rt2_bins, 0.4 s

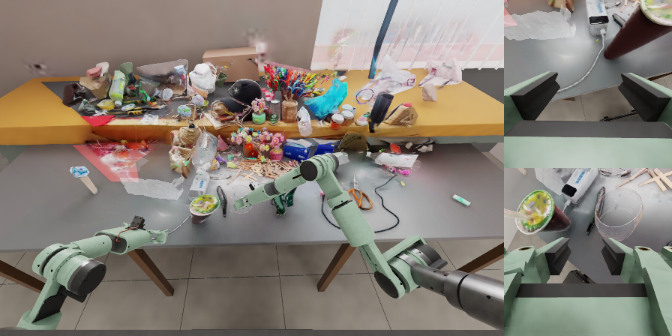R 577 33 137, 26 54 -80, 54 -77 -34, 45. L 484 329 124, 63 -14 -77, -23 -97 -1, 75. Base. Head 0 45. Camera 106 1 787, 71 0 -70, 0 -100 0

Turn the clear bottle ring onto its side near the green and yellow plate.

0 128 128 128 128 128 128 105 128 128 128 128 128 128 0 142 133 128 128 128
